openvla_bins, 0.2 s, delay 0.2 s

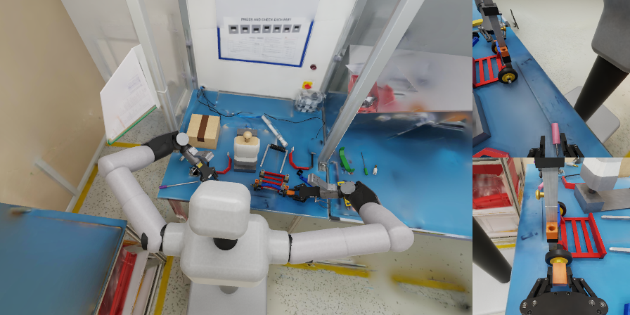R 262 169 1242, -84 11 53, 23 -82 53, 22. L -101 121 1252, 59 74 31, -59 66 -46, 26. Camera 1173, 1 -52 -85

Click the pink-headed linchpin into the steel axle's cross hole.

128 128 128 128 128 128 0 134 130 126 148 105 146 113
